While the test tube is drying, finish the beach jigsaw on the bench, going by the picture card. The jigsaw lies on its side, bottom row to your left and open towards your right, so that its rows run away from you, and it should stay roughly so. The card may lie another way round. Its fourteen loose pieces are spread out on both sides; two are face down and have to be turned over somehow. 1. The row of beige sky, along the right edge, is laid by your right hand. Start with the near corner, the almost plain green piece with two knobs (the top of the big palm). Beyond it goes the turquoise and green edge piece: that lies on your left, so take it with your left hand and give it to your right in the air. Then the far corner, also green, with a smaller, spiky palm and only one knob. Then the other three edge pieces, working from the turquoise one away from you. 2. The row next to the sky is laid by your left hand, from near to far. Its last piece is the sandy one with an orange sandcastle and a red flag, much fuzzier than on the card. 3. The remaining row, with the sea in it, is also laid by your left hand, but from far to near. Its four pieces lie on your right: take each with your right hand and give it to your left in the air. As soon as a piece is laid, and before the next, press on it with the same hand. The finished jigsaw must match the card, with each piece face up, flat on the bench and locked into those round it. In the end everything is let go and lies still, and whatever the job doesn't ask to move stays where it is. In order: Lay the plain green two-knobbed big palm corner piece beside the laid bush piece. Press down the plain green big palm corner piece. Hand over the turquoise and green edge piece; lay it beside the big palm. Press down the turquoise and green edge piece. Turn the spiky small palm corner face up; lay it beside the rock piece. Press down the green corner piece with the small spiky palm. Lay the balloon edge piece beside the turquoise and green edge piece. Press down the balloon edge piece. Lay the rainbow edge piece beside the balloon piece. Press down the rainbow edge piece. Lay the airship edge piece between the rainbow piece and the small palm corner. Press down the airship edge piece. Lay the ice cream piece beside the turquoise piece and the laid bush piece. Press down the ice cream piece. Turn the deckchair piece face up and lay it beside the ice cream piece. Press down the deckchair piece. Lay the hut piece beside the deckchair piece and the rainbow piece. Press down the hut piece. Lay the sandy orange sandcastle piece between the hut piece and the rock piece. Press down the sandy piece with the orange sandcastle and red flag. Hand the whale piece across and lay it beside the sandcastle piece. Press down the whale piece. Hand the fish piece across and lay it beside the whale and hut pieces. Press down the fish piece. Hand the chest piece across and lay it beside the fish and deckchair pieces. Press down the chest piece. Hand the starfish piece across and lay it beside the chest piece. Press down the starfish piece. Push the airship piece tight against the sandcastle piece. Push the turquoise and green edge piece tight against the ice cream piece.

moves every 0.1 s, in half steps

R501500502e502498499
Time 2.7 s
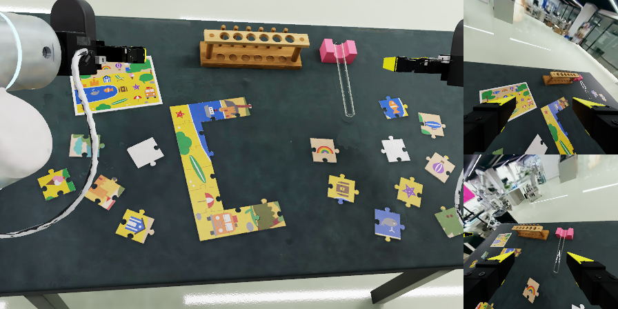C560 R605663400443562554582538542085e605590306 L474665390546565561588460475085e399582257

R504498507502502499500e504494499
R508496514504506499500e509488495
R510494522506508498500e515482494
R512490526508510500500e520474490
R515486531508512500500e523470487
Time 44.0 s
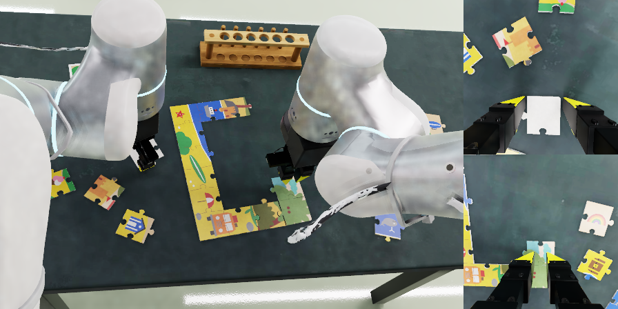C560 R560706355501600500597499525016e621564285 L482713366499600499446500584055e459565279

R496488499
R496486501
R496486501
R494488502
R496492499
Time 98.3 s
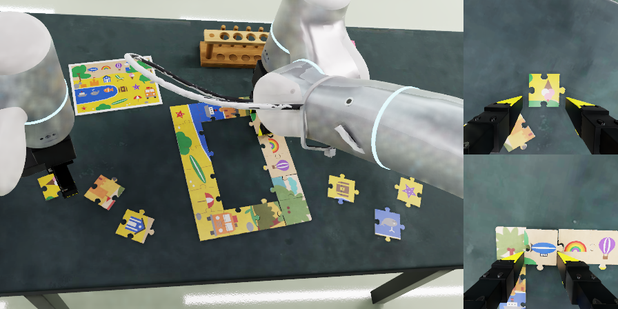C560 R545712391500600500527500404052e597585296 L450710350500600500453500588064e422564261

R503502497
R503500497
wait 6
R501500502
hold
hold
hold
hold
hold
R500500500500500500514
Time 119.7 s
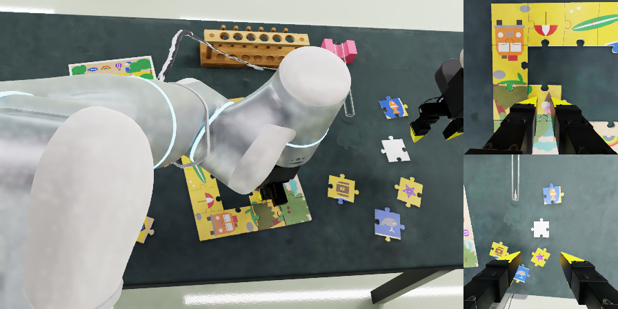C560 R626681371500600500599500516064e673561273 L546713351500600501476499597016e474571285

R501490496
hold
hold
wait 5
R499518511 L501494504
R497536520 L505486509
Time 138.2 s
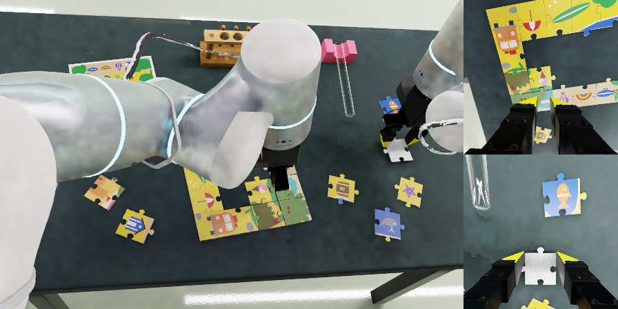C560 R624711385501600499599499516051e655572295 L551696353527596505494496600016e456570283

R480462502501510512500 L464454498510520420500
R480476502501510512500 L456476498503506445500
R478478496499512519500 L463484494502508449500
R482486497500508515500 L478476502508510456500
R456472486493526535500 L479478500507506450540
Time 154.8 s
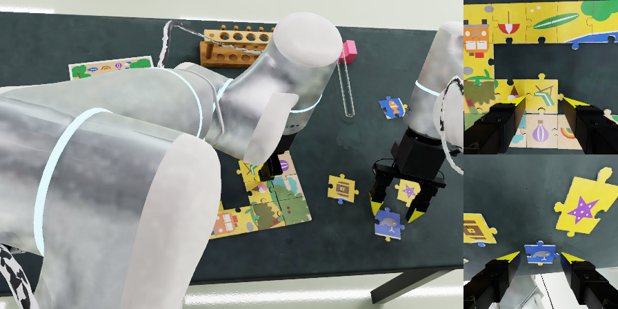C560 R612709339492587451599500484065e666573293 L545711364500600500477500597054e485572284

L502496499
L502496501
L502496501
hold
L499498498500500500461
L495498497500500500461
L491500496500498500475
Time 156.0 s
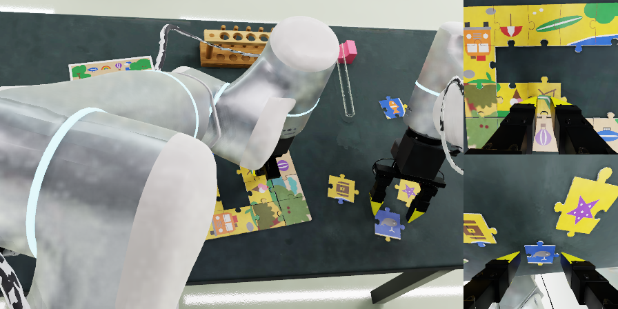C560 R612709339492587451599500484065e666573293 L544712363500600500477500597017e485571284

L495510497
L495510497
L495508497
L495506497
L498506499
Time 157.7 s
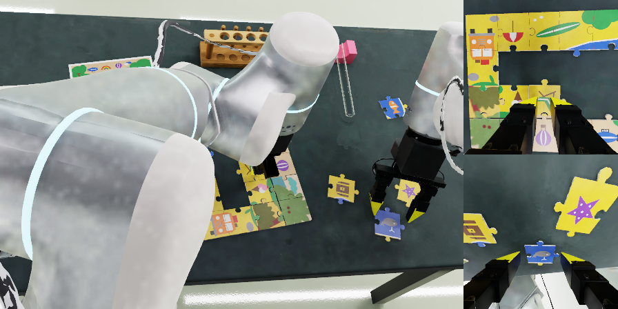C560 R612709339492587451599500484065e666573293 L542710363499600499478501598017e483570282

L478460488501508498500
L438462459501516498500
L410458441502522499500
L387466424499526498540
L382472422499528498540
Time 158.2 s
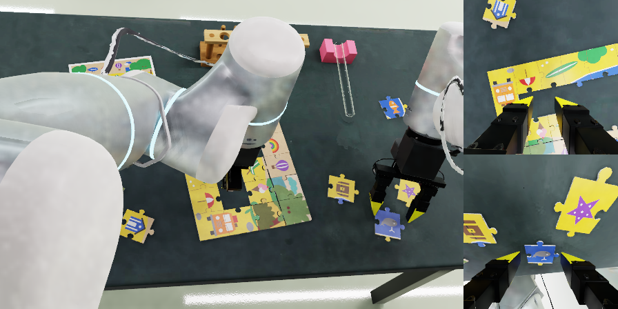C560 R612709339492587451599500484065e666573293 L524704350499600500501500600040e468561274

L376482417499526496534
L374488418499526496515
L384502423499522496506
L395512430499520496500
L414526441499516498500
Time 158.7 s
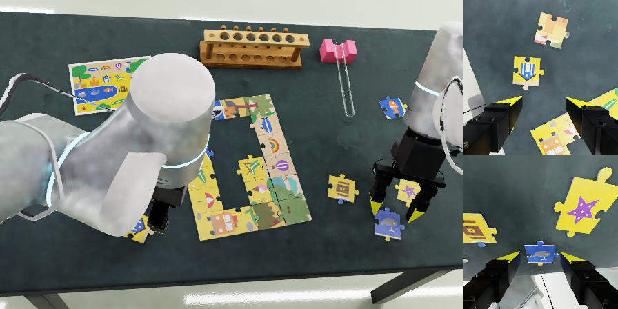C560 R612709339492587451599500484065e666573293 L497705333499600501527499596064e447555262

L430536453499510498500
L458528468498506499500
L476518480
L490506495
hold
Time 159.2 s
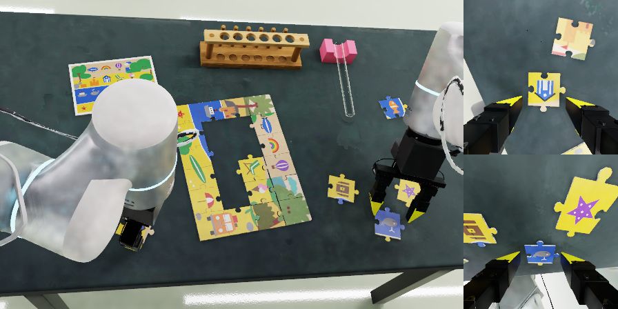C560 R612709339492587451599500484065e666573293 L489710327500600500531500595064e442556261

hold
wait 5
L500504500500502500491
L500508500500502500491
L500510500500502500494
L502512499
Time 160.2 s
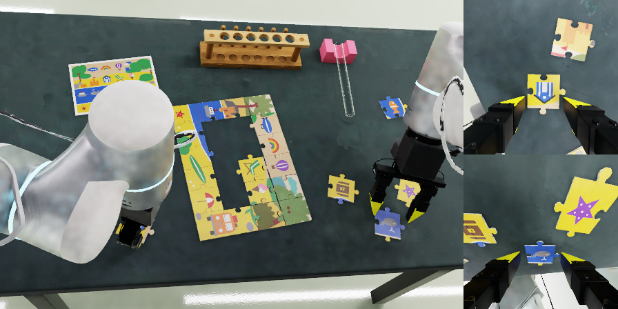C560 R612709339492587451599500484065e666573293 L489711327500600501532499595056e441557262

L501512498
L501510498
L501508498
L504506499
L504504499
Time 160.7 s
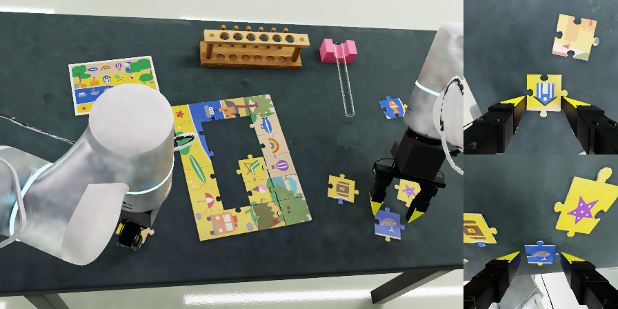C560 R612709339492587451599500484065e666573293 L489713327500600501532500595056e441557263

hold
hold
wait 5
L500500500500500500488
L500500500500500500488
L500500500500500500493
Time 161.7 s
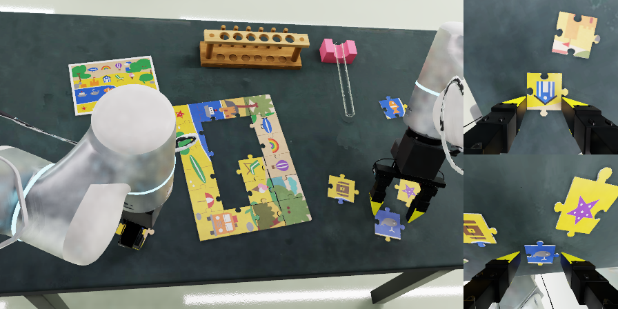C560 R612709339492587451599500484065e666573293 L489713327500600500532500595051e442557263

L500500500500500500494
L500500500500500500494
L500500500500500500504
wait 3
L500492506
L501484512
L501470512
L503460510
L516460520504494499500
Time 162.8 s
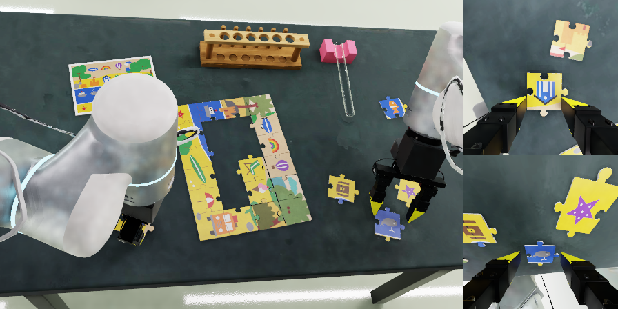C560 R612709339492587451599500484065e666573293 L489709328500600499531501595051e442556262

L528464533504490499500
L557466561502482499500
L581464581502474499500
L602474600502472501500
L610488606502472501500
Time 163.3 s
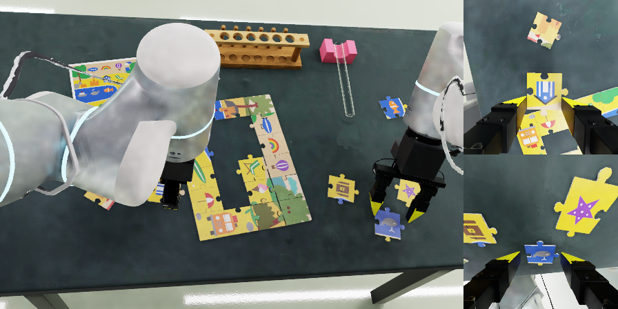C560 R612709339492587451599500484065e666573293 L505701345501600500506500600051e453557267

L612502607503472503500
L610508601501470504500
L601522592501474504500
L593532586501478502500
L570540561501484502500
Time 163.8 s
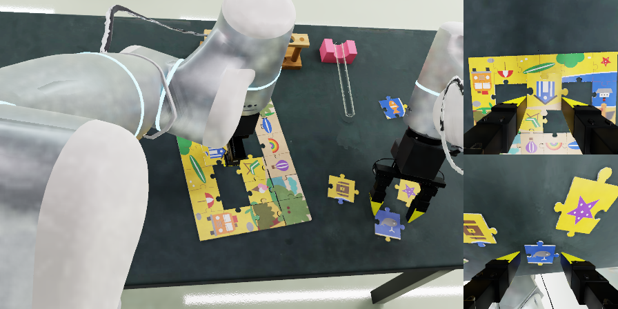C560 R612709339492587451599500484065e666573293 L528703368501600501479500598051e475566280

L548542544501490502500
L524532520
L511518509
L503506503
hold
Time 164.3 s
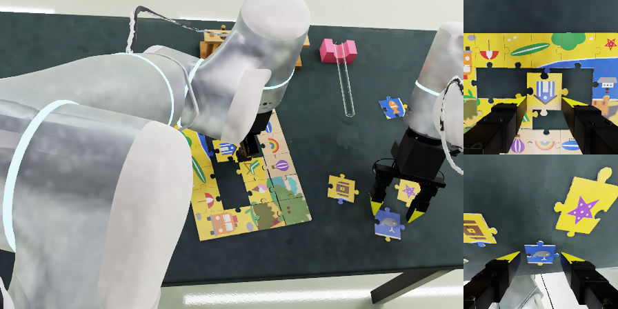C560 R612709339492587451599500484065e666573293 L533708373500600501476499597051e481572285

hold
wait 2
L507502502
L516504506
L537508514
L554512520
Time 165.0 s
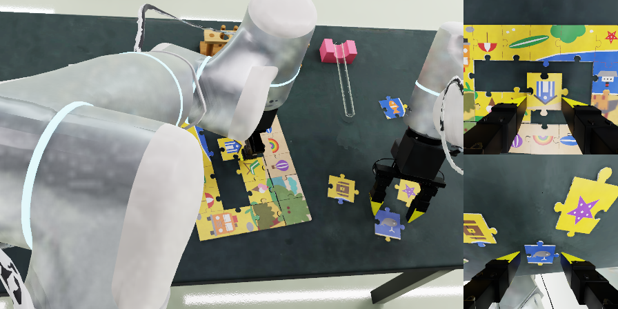C560 R612709339492587451599500484065e666573293 L537709375500600500475500597051e483573286

L551516519
L542518515
L523518508
L509514504
L502510499
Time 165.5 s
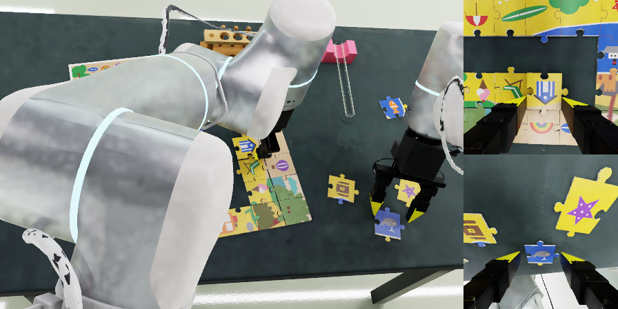C560 R612709339492587451599500484065e666573293 L544712377500600500476500597051e488578289

L500504500
hold
hold
hold
hold
L502500501
hold
hold
hold
hold
hold
L502498499
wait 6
L502498499
hold
hold
hold
hold
L500500500498500501514
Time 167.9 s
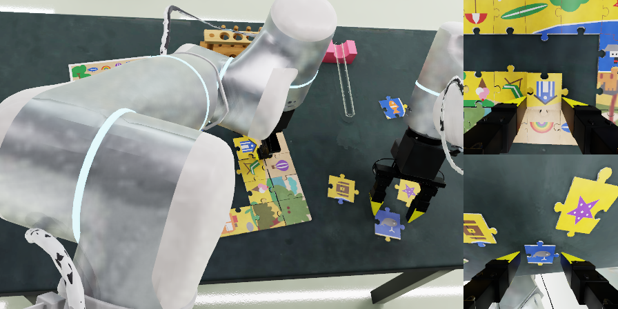C560 R612709339492587451599500484065e666573293 L544712377500600500476500597052e489578289

hold
L501500502500500500496
L499502498500500500488
L498502499500500500493
hold
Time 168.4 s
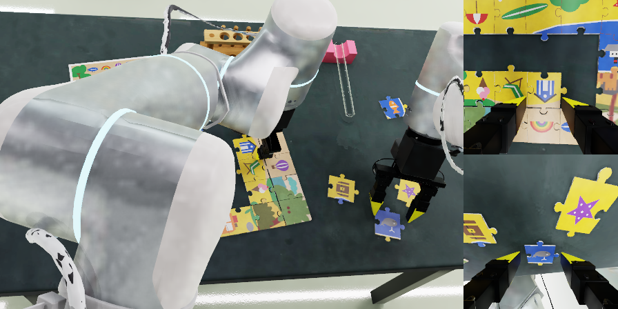C560 R612709339492587451599500484065e666573293 L544712377500600500476500597052e489578289

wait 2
L500494500500500500506
L500490500500500500506
L500492500
L501494502
L499496502
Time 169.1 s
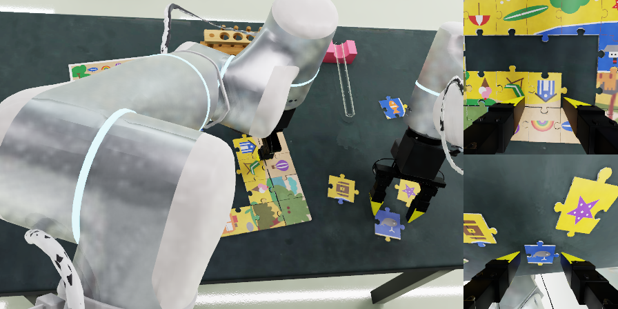C560 R612709339492587451599500484065e666573293 L544711377500600500476500597056e489578288

L499496502
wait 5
L494500500500500500460
L487500498500500500460
L478500496500498500473
L472502496500498500492
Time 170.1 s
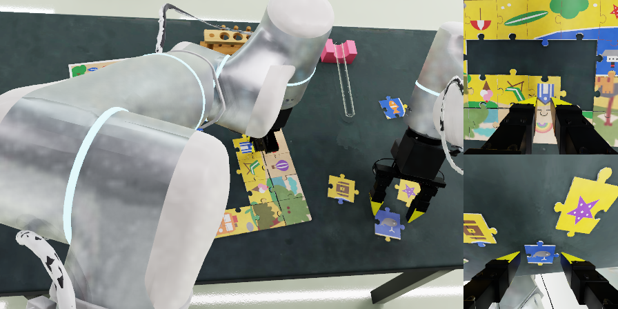C560 R612709339492587451599500484065e666573293 L543711376500600500476500597017e487577288

L476506496
L484510496
L491514496
L493514496
L493512496
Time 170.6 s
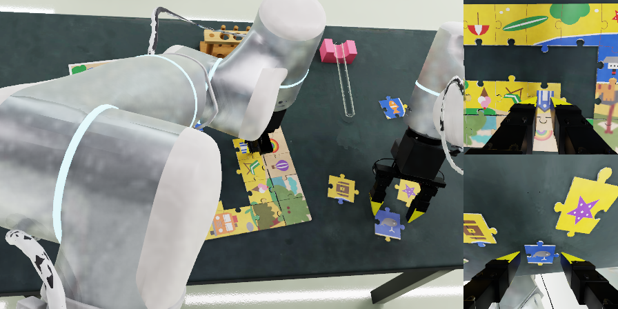C560 R612709339492587451599500484065e666573293 L540712376500600500475500597016e486576288

L493512496
L495510497
L495508497
L496506499
L496506499
L498506499
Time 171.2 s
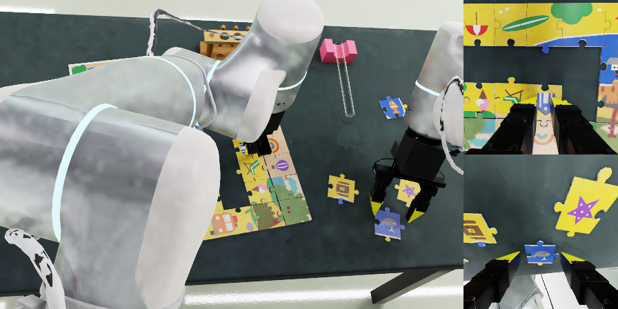C560 R612709339492587451599500484065e666573293 L540713376500600500475500597016e486576288

L498504499
L498504499
L498504499
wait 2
L501494504
L502486508
L502474508
L504464507
L491460498502506499500
